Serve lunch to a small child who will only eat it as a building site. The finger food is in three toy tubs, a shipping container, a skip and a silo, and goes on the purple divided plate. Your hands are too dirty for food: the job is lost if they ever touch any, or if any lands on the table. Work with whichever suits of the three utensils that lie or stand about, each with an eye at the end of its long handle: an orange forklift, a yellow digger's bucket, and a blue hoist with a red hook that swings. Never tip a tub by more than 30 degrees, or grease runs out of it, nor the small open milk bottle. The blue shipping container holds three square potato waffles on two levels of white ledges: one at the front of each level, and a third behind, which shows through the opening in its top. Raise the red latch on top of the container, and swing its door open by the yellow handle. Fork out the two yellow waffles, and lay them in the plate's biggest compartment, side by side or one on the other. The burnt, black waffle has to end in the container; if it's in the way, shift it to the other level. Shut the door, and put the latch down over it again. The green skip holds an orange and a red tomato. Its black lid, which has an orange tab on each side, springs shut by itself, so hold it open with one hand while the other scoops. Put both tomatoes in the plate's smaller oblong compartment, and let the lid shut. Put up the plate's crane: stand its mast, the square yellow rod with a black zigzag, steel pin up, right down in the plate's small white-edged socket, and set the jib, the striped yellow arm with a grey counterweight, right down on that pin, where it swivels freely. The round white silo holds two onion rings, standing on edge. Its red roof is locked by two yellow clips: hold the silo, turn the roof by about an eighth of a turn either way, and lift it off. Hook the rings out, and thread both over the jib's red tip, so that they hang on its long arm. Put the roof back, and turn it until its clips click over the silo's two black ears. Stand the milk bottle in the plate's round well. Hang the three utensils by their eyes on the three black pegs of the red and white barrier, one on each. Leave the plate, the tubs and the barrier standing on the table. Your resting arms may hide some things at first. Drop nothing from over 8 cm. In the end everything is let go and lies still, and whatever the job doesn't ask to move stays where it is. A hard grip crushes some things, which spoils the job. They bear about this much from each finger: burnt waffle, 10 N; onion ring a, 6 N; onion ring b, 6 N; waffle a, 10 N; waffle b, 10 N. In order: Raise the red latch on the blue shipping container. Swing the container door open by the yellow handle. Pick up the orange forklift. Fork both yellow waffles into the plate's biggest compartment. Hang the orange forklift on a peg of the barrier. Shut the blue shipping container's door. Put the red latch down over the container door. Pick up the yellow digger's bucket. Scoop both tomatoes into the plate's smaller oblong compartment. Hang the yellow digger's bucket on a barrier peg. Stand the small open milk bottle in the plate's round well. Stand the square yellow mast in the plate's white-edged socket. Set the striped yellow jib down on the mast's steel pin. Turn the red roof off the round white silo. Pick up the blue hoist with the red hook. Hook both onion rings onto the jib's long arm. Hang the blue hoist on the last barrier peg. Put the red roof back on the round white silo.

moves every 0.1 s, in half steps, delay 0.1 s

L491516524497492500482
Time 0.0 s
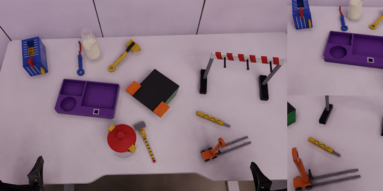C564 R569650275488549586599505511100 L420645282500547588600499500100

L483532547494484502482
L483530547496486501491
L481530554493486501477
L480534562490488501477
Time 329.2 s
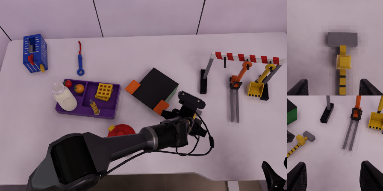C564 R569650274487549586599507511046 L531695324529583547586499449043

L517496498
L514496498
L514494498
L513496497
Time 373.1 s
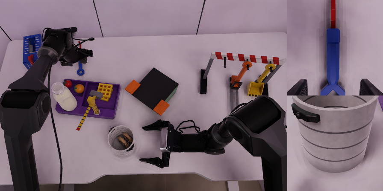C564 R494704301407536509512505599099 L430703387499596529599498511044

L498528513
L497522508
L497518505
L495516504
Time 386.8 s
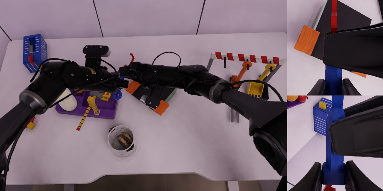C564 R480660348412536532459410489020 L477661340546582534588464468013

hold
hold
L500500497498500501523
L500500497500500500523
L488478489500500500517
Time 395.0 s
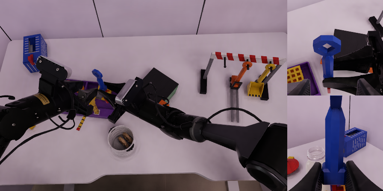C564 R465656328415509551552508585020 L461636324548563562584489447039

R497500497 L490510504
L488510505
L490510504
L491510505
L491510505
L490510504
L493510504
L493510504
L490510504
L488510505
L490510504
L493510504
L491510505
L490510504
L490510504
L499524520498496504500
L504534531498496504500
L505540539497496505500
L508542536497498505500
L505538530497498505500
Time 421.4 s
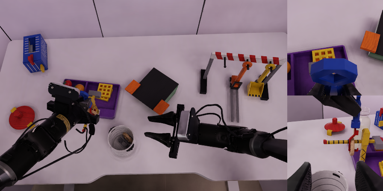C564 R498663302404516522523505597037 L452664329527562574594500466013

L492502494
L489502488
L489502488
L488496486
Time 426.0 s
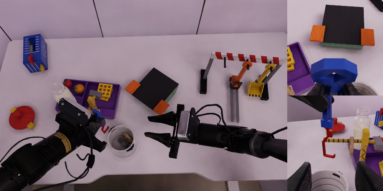C564 R498663302404516522523505597037 L468657310549562562578500438013

L533510489502516499490
L529510493502514499490
L526508493502512499490
L524508495500512500490
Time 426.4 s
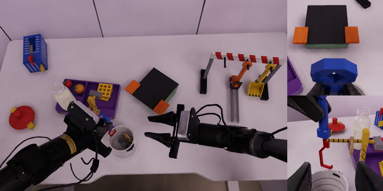C564 R498663302404516522523505597038 L472658308553562558574500432013

L523506496500510500490
L521506497502510499490
L521504497502508499490
L517504498502506499490
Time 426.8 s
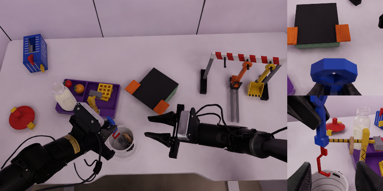C564 R498663302404516522523505597038 L475660307555563555570500429013

L511504501
L505500503
L505500503
L505502503
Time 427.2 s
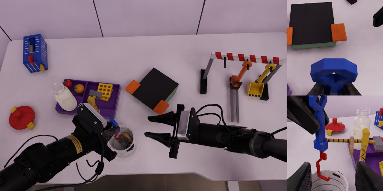C564 R498663302404516522523505597038 L476660306556563554569500428013

L504502505
L504500505
L503502503
L503502503
L504502505
L504500505
L504500505
L504500505
L504500505
L504500505
L504500505
L504500505
L503500503
hold
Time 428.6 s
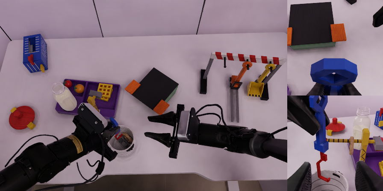C564 R498663302404516522523505597038 L476661307556563554569500428013

hold
hold
L501526502
L501552502
L501570502
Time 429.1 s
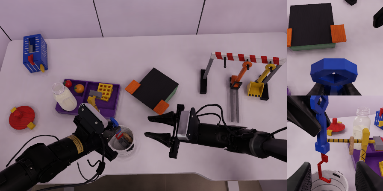C564 R498663302404516522523505597038 L476663307557562554569500428013

L500574503502498499490
L500574503
L498570504
L500542506
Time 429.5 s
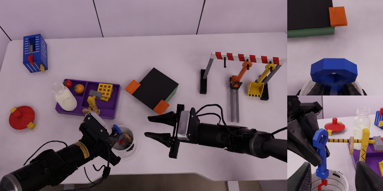C564 R498663302404516522523505597038 L476678306556563554569500428013

L501518504
L505502509
L508500512
L513498515
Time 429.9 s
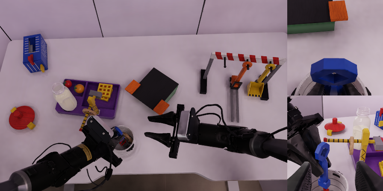C564 R498663302404516522523505597038 L477681307556563554569500428013

L517494520
L517490522
L517490522
L513490518
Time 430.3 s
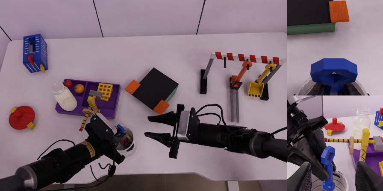C564 R498663302404516522523505597038 L479681309556563554569499428013

L508492512
L505474509
L504456507
L501444504
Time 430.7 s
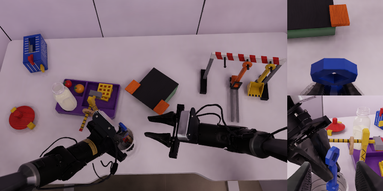C564 R498663302404516522523505597038 L480679310556563554570500428013

L497438500
L491434492
L485430486
L487422488
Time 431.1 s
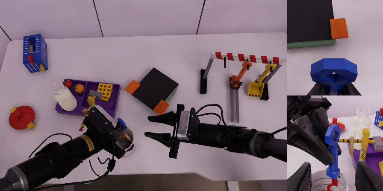C564 R498663302404516522523505597038 L479667309557562554570499428013

L489416491
L492414494500502500490
L495414494
L496440495
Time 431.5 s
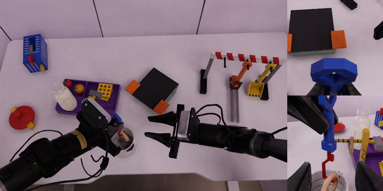C564 R498663302404516522523505597038 L478655309557562554569500427013

L496468498
L496486498
L496490498
L496488498
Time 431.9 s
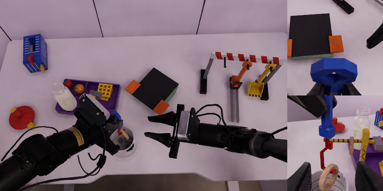C564 R498663302404516522523505597038 L478653308557563553569499427013

L496488501
L496488501
L496488501
L496488501
L496488501
L496488501
L497488500
L497488500
L496488501
L496488501
L496488501
L496488501
L496488501
L497488500
L497488500
L496488501
L496488501
L496488501
L496488501
L496488501
L471480485501494502490
L447474470501488502490
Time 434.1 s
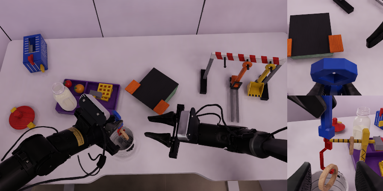C564 R498663302404516522523505597038 L478653308557562553569498428013

L448478471501488502490
L441484466500486503490
L433488460498486501490
L435488462498486501490
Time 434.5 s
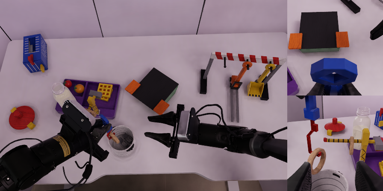C564 R498663302404516522523505597038 L469648303554561558574499433013

L427492465498482504490
L419496468498476504490
L422498475498476504490
L416508486500472503490
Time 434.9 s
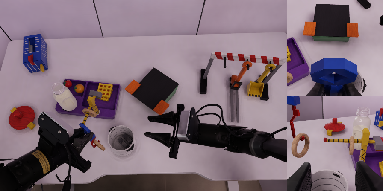C564 R498663302404516522523505597038 L456646297547561564581498442013

L413514494500468503490
L422518496498470501490
L435524511498472501490
L450528522500476503490
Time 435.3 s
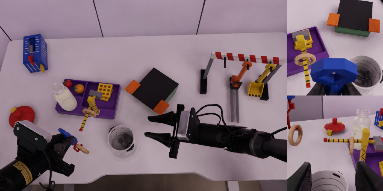C564 R498663302404516522523505597038 L446648297537561570589499454013

L464528526500482503490
L479520521502490499490
L488514516502494499490
L496508517
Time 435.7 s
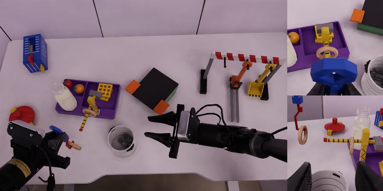C564 R498663302404516522523505597038 L441652300529561573593499463013

L502504517
L503502519
L503502519
L503502519
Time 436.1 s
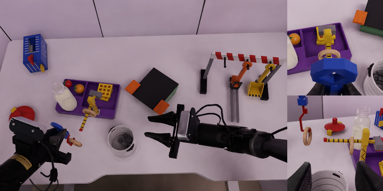C564 R498663302404516522523505597038 L441653303530562573593499463013

L503500519
L501498513
L498498507
L498496504
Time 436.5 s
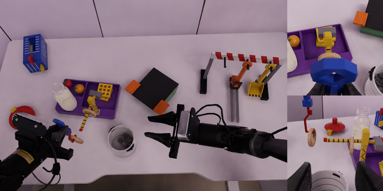C564 R498663302404516522523505597038 L442654305530562573593499462013

L500496503
L500496503
L498496501
L497496503
L497496503
L497496503
L498496501
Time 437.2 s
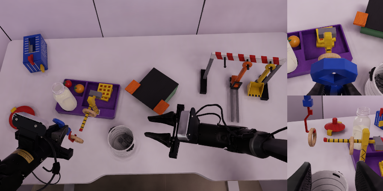C564 R498663302404516522523505597038 L442654305530562573593499462013

hold
hold
L498496501
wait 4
L505498517501498502490
L508498533
L508498546503496500490
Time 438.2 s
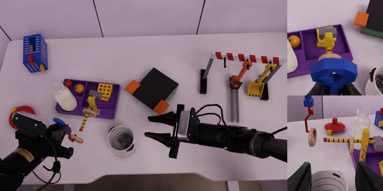C564 R498663302404516522523505597038 L442654307529563573593499464013

L509496550
L511496552503496500490
L507496550
L503498537
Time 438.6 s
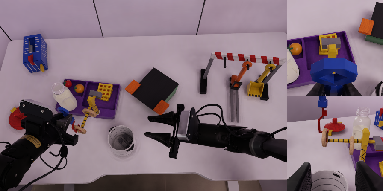C564 R498663302404516522523505597038 L443654315527563573594499465013

L504498531503498500490
L504498529
L502498527502496499490
L501498523
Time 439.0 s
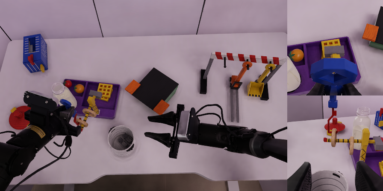C564 R498663302404516522523505597038 L444655319527563573594500466013

L500498518
L497500518503496500490
L496500520
L497500521
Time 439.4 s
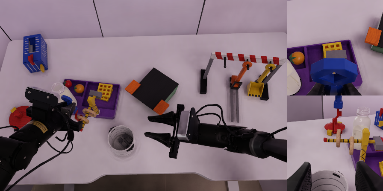C564 R498663302404516522523505597038 L444655322525562574595499468013

L498498515
L499496508
L501496504
L503498503
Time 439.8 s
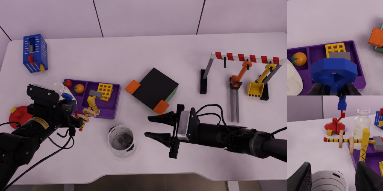C564 R498663302404516522523505597038 L444657324525563573595499469013

L501496502
L500496503
L500496503
L500496503
L501496502
hold
L501496502
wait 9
L498504501
L497506503503498500490
L498512501
L499522498
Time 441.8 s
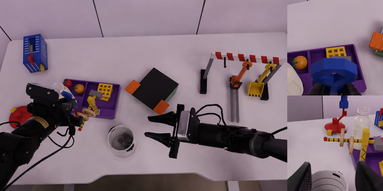C564 R498663302404516522523505597038 L443655325524560576595500470013

L499526496
L500528494
L500530494
L500528494
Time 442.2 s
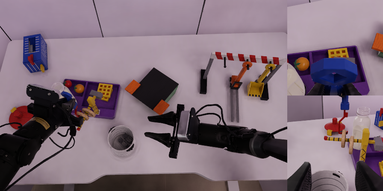C564 R498663302404516522523505597038 L443657325524560576595500470013

L500530494
L500530494
L500528494
L502528493
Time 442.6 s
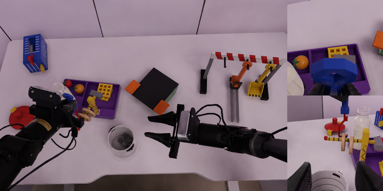C564 R498663302404516522523505597038 L443660325524560576595500470013

L503530492
L505528490496502501490
L508528491496504501490
L511528491496506501490
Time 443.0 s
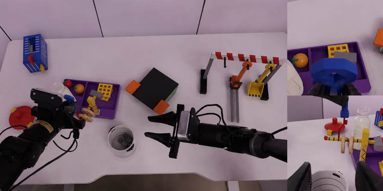C564 R498663302404516522523505597038 L443662325524560576595500470013

L511526491496506501490
L508522491496504501490
L505516490
L501516486
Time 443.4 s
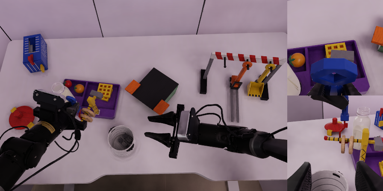C564 R498663302404516522523505597038 L444663325525560576595500468013

L498514480
L498514480
L497512476
L498512473494502502490
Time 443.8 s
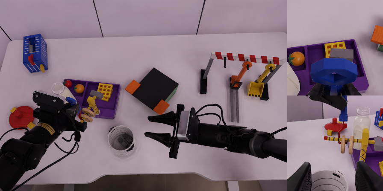C564 R498663302404516522523505597038 L444663324525560576595500468013

L496514474493502501490
L498516473493502501490
L496516471494502502490
L495516473494500502490
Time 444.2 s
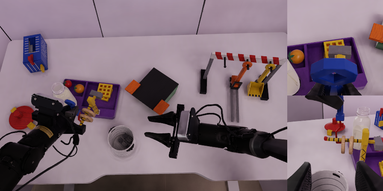C564 R498663302404516522523505597038 L444663322526560576595500468013

L495514473493500501490
L495514473494502502490
L496514474493502501490
L497516479493502501490
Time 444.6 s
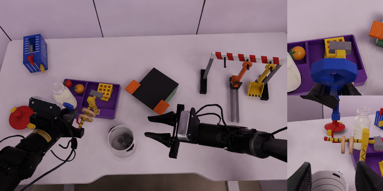C564 R498663302404516522523505597038 L443662319525560576595500468013

L498516483494500500490
L498516486
L498516489
L496514490
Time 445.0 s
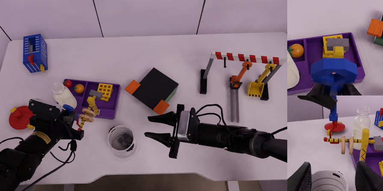C564 R498663302404516522523505597038 L443663318526561575595499468013

L496514490
L498514489
L499512490
L499512490
L498512491
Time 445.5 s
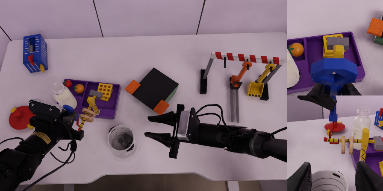C564 R498663302404516522523505597038 L443663318526561575595499468013

L498512491
L499512490
L499512490
L499512490
L499512490
L499512490
L499512490
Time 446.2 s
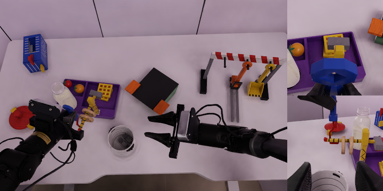C564 R498663302404516522523505597038 L443663318525561575595499468013

L499512490
L499512490
L499508493
L500506494
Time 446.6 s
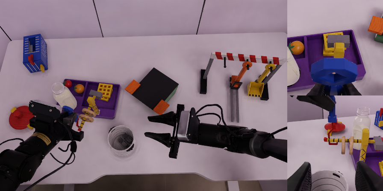C564 R498663302404516522523505597038 L443664318525561575595499468013

L500504497
L500504497
L500504497
L500502497
L488498495498496501490
L473496494497490503490
L474470491497492503490
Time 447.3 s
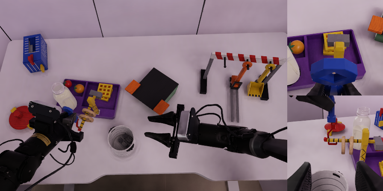C564 R498663302404516522523505597038 L441664317524562575595500470013

L479446489
L495430488501502502490
L507430486503508503490
R492500499508494493500 L521454484507522508490
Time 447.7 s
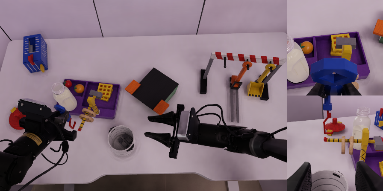C564 R498663302404516521523505597038 L440654315523561576595502470013

R483500499515488490500 L536472484511534512490
R473500500525482483500 L546484483514542517490
R469500501533478479500 L551486482517544517490
R466502501536476477500 L552492484517544517490
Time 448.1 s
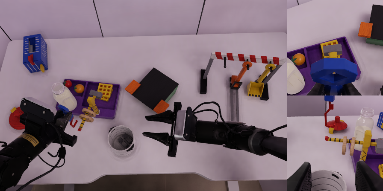C564 R495663303403520516515494599038 L446651313533559574587511452013

R466504501536476477500 L552496484517544517490
R466508501536476477505 L555500484519544518490
R467510502536478477505 L554502482519544518490
R467510502538478477500 L554506482519544518490
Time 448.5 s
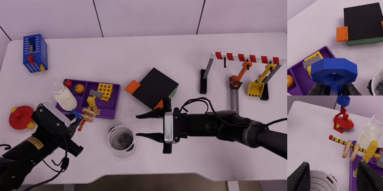C564 R491662303405529508500474596042 L455651309545556570570526434013

R469508504538478477500 L552510484519544518490
R471508504535480480500 L555514484517544517490
R474508504532484482500 L555522484516542518490
R483510505521490487500 L539518490509530513490
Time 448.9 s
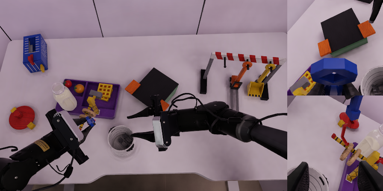C564 R486663304408538503484455588042 L464653306557554562546541421013

R490508504512496492500 L532518491508524512490
R494508505505498496500 L530520492506522510490
R495506507 L530522492505522512490
R494504505 L526518493502518509490
